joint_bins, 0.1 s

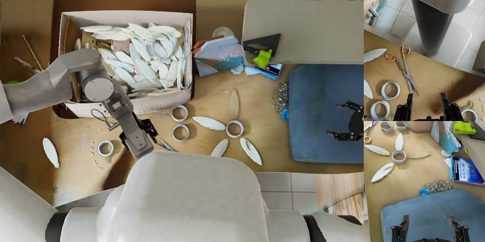R joints 51 112 -84 -101 44 -26 51, 284 -408 152, 36 61 -71, 93 -33 18, 69. L joints -103 53 119 -120 -25 -6 -66, 213 107 139, -39 -29 -87, -53 85 -4, 47. Camera 52 6 1021, 25 0 -97, 1 -100 0

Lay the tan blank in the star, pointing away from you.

128 128 128 128 128 128 128 255 127 131 131 128 130 125 128 174
